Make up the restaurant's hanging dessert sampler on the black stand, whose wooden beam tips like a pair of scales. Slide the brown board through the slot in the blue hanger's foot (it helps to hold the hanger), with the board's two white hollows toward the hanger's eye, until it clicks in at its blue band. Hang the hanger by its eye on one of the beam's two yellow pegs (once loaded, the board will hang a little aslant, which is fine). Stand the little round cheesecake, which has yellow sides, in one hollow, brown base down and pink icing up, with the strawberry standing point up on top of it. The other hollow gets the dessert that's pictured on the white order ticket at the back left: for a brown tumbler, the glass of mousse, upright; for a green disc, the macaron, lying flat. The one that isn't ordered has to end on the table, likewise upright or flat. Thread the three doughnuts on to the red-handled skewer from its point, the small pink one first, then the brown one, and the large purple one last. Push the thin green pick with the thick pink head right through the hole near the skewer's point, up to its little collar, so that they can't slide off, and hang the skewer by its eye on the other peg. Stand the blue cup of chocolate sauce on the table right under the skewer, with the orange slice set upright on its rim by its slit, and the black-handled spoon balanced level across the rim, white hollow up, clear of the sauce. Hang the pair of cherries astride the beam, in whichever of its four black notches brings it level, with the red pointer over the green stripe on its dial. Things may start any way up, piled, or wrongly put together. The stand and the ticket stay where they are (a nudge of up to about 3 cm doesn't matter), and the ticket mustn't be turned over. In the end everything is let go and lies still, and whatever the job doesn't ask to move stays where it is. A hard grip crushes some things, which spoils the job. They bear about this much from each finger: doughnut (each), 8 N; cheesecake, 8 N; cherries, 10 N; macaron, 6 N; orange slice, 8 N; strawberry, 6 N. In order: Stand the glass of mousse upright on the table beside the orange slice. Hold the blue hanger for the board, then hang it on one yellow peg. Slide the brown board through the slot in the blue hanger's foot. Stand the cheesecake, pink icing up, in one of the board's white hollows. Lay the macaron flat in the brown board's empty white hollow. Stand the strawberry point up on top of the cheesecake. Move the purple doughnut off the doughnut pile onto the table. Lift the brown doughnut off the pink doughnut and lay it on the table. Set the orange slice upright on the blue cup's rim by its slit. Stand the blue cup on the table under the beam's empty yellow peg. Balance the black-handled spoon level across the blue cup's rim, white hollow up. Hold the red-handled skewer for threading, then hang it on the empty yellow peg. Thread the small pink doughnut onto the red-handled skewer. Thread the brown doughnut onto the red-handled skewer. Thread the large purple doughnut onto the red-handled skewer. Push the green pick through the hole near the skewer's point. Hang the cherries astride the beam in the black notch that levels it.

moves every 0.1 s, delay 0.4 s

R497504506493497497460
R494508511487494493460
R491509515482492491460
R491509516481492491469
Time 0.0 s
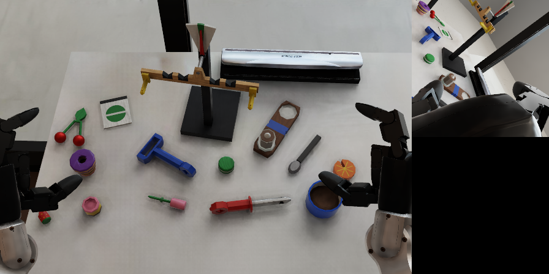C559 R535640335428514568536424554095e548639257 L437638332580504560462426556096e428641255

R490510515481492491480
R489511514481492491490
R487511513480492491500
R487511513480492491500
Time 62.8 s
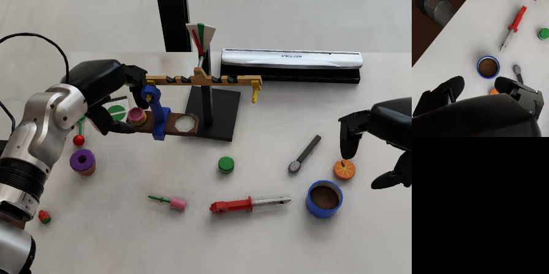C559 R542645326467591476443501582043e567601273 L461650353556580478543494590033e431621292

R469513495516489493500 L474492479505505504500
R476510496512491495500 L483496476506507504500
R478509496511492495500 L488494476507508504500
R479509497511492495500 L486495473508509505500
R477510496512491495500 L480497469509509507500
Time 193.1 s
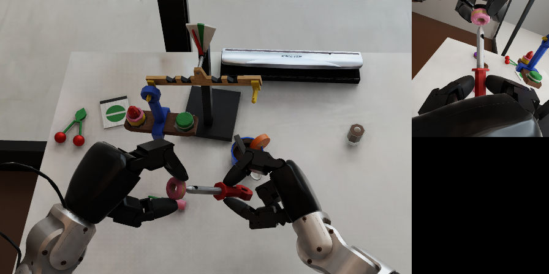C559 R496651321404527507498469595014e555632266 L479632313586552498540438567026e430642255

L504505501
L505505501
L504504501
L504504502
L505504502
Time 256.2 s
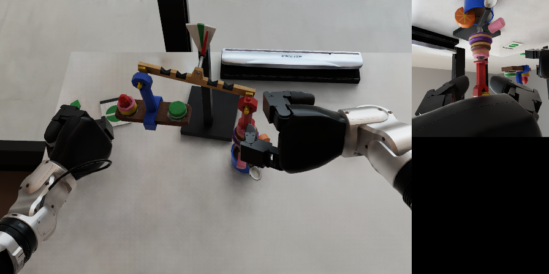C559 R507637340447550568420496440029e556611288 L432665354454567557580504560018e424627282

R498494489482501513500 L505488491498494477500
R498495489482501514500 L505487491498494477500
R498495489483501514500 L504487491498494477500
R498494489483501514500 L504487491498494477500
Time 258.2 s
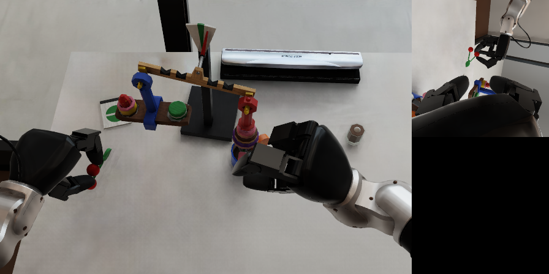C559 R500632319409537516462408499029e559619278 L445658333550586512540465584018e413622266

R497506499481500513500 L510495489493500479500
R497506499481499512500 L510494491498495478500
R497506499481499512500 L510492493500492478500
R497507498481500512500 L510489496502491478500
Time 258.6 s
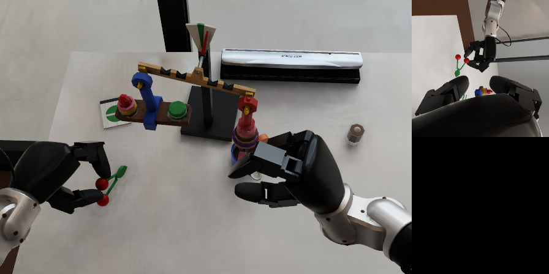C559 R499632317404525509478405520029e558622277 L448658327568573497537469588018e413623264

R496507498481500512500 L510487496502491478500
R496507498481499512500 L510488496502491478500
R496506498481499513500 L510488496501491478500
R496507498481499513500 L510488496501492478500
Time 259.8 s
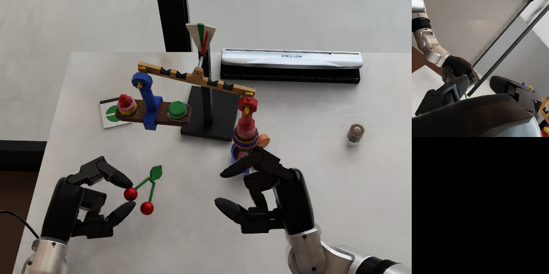C559 R494637317402482507517437575029e551631275 L460653321598505519484465592018e421636254

R499502497 L514486496491501478500
R499502496 L516487495490501478500
R499501497 L516486496490502478500
R499501498 L517486496491502478500
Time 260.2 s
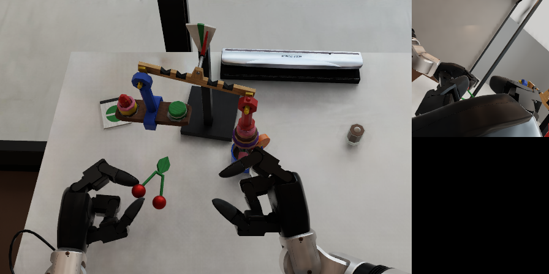C559 R494638317403477509521443580029e550632275 L464649320594480528468473591018e426639251

L515487496491502479500
L514488496492501482500
L511490495493501485500
L508494495496501491500
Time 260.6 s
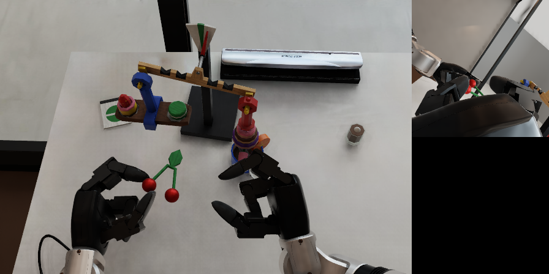C559 R493638316403477509521444580029e550632274 L468645320587460531463492593018e429641250

L507495496497501492500
L508495496497501492500
L509493496496501490500
L509492496496501490500
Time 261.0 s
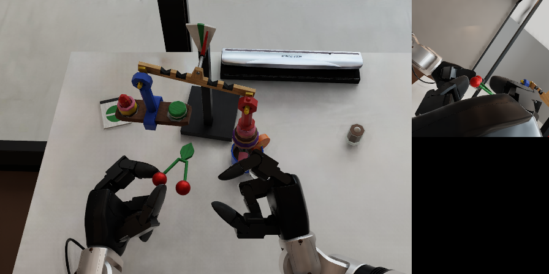C559 R493638316403477508520444580029e550632274 L472641320578447534464507593018e431642250

L508493496496501490500
L506495496497501493500
L504497496499501496500
L503498496
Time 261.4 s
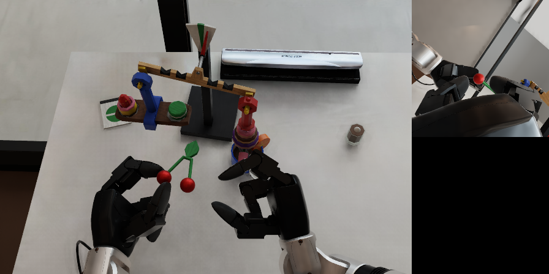C559 R493638316403477508520444580029e550632274 L474640320573442537464514592018e433643250

L503498496
L503499496
L503499496
L502498496
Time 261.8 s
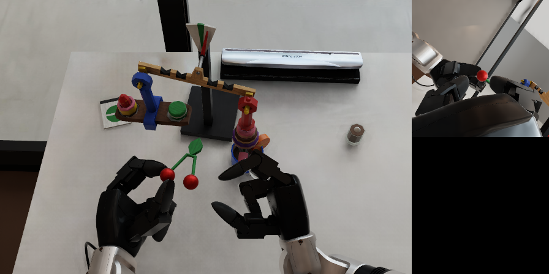C559 R493638316403477508520444580029e550632274 L475639320569439538465518592018e434644250

L501498497
L501499499
L500500500
hold
hold
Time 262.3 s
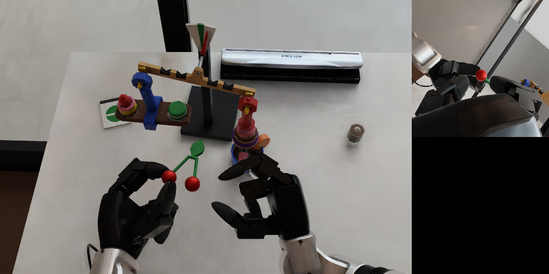C559 R493638316403477508520444580029e550632274 L476639319569438538466519592018e434644249

hold
R493498501
R488496501500501501500
R485495501
R487495502
R489496502
R492496502501501501500
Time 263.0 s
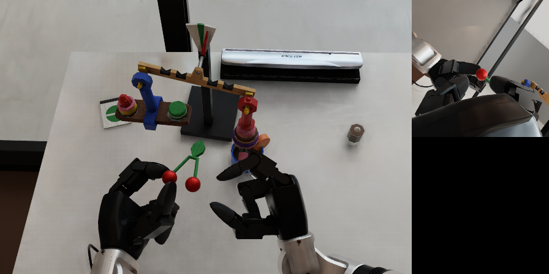C559 R492638316403477508520444581029e550633275 L476638319568438538467519592018e434644249

R492496501
R492496502
R492496502
R494496502
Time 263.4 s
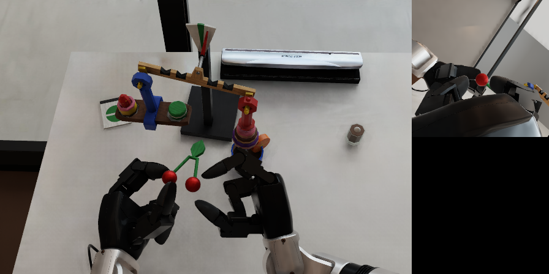C559 R488637316403476509521445581029e548634276 L476638319569438538467519592018e434644249

R497497501
R499498501
R499498501
R499498501
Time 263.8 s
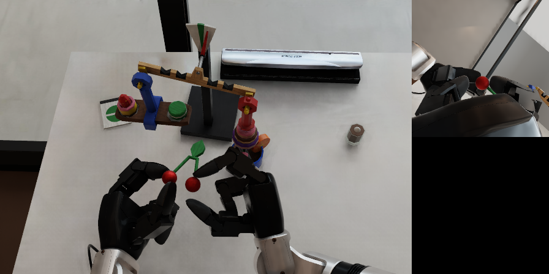C559 R485637316404475509522445580029e546634276 L476638319569438538467519592018e434644249

R500498501
hold
hold
hold
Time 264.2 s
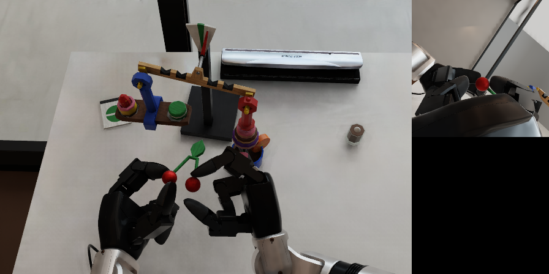C559 R485636317404475509522445580029e546635276 L476638319569438538467519592018e434644249

R500499500500500500495
R500499500500500500495
R500499500500500500495
R500500500500501499495
R500500500500501499495
R500500500500500500495
R500501500500500500495
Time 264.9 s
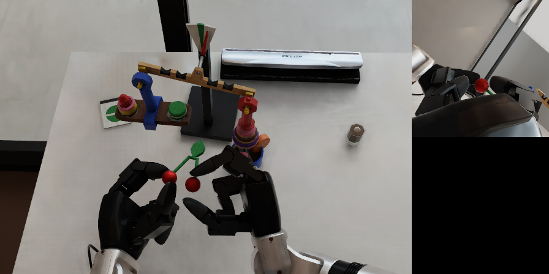C559 R484636317404475509522444580029e546634277 L476638319569438538467519592018e434644249

R500501500500500500495
R500500500500500500495
R500500500500500500495
R500500500500500500495
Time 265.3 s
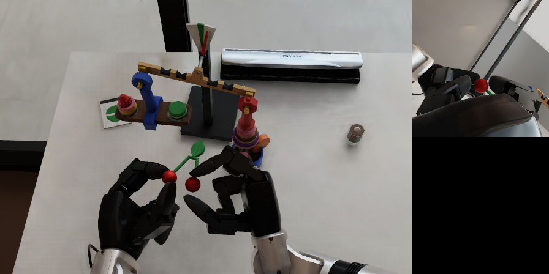C559 R484636317404476510522444580024e546634277 L476638319569438538467519592018e434644249

R500500500500500500495
R500500500500500500495
R500500500500500500495
R500500500500500500507
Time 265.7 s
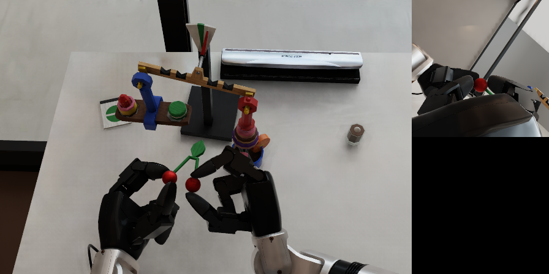C559 R485636317404476510522444580019e546634277 L476638319569438538467519592018e434644249

hold
hold
hold
hold
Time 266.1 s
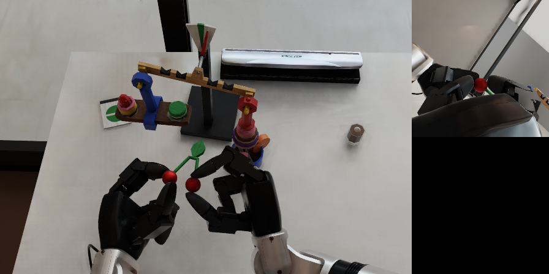C559 R485636317404476510522444580018e546634277 L476638319569438538467519592018e434644249

hold
L500500500500500500520
L500500500500500500520
L500500500500500500513
L500500499500500500509
L500500499500500500507
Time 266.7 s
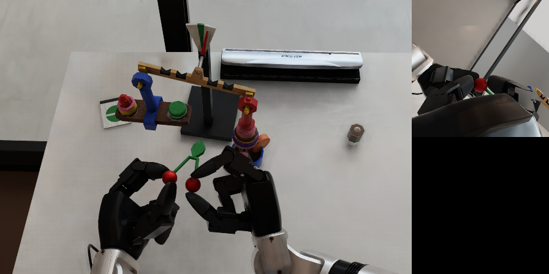C559 R485636317404476510522444580018e546634277 L476638319569438538467519592018e434644249

L500500500500500500506
L500500500500500500505
L500500500500500500505
L501500500500500500505
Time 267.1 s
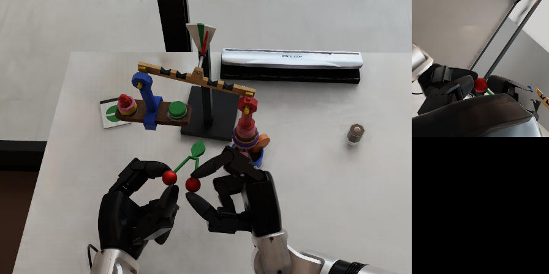C559 R485636317404476510522444580018e546634277 L476638319569438538466519592026e434644249

L500500500500500500505
R500495501504503494500 L493507495500500500505
R501489503508506488500 L485513491
R501484505511508484500 L485512492501503505500
R500483507512509483500 L489506496502505509500
R500483508512509483500 L491502498503506512500
R500484509512509483500 L492501498503505513500
R500484510512509483500 L491501499503506513500
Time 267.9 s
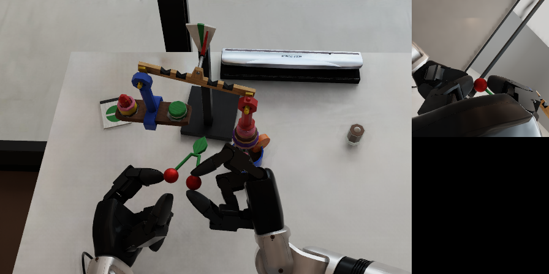C559 R485634317402484513520438576018e548632277 L473641317569439538467519592028e433643247

R499485511512510482500 L490501499503506513500
R499485512512510482500 L489501499503506513500
R500486513512510482500 L488501500503506514500
R500487514512510482500 L487501500503506514500
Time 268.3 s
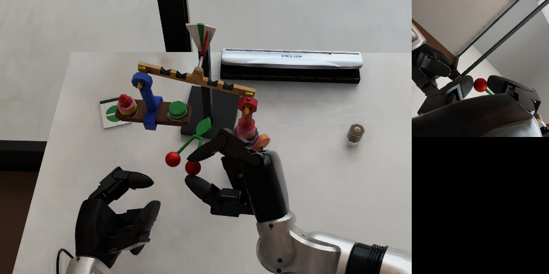C559 R485629320402503521512425565018e552627280 L469642316579448532470512595028e428640247

R500488514512510482500 L486501501503505514500
R499489515512510482500 L485501502504505514500
R499489515512510482500 L484502502503505514500
R498491515512510482500 L483502503503505514500
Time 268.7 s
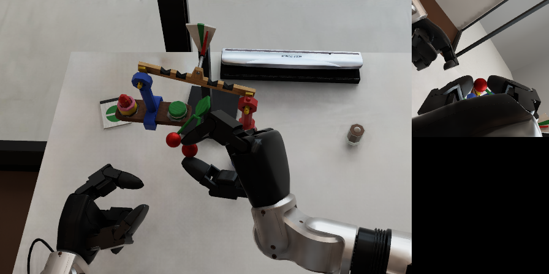C559 R484624324407520532500415553018e553623283 L465643316588460523477505597028e422636247

R498492515512509483500 L482502503503505514500
R497493516512509482500 L482502504504505514500
R498494517512510482500 L481501504504505514500
R498496518513511482500 L481499504504504514500
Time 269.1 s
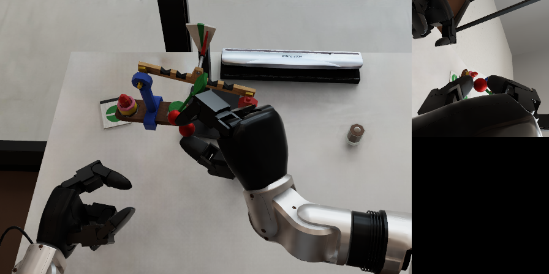C559 R483620330419535547484410540018e551619289 L460643316596475514485498599028e417631249

R499496518513511482500 L480499504504504515500
R499497518513510482500 L481499505505504515500
R499497519513510482500 L481499506505505514500
R498499518513510482500 L481499506504505514500
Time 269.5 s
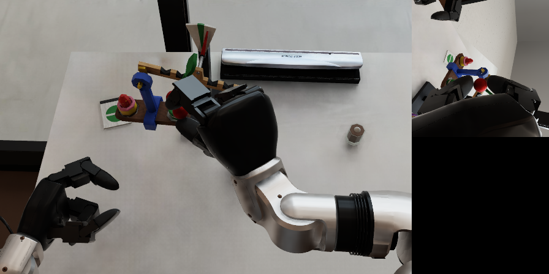C559 R481618334431543557470410531018e547616293 L456644316599488507492494600028e415628250

R498499518513511482500 L480499506504504515500
R499500518513511483500 L480499506504504515500
R500501518513511483500 L481498507505504514500
R500502517513510483500 L482497507505504513500
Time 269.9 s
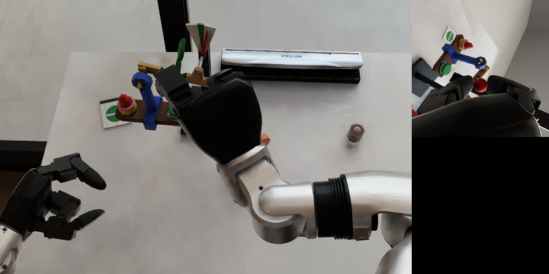C559 R480618339447548570453415523018e542611298 L451645316600503499501490600028e412624252

R500501515512509485500 L484497506504503512500
R501500513510508488500 L486497506504502511500
R502500512509507490500 L488496506503502510500
R501499511509506491500 L488496506503501509500
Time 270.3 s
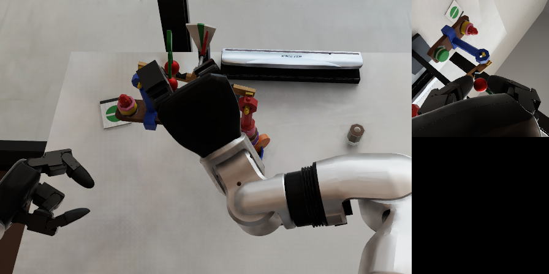C559 R478619345466547582436425517018e535608302 L446645317598520492511487599028e411621254

R500499510509506491500 L488496506503501508500
R500498510509506491500 L488496506504501508500
R502497507507504495500e495502500 L490495506503500506500
R503495506505503498500e500503499 L492495505503499504500
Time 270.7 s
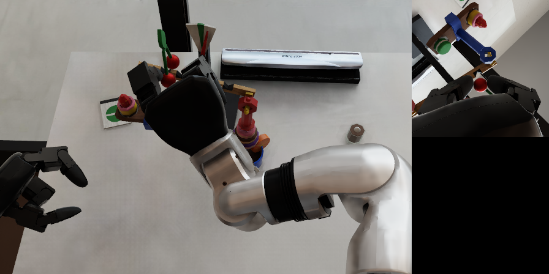C559 R477621348477545586428433516018e530606304 L444645318595529488517487598028e410619255

R502493504504502500500 L493495505502498502500
R501491504503501500500 L493495505502498502500
R501492503 L493495505502498502500
R501493502 L493495505502498502500
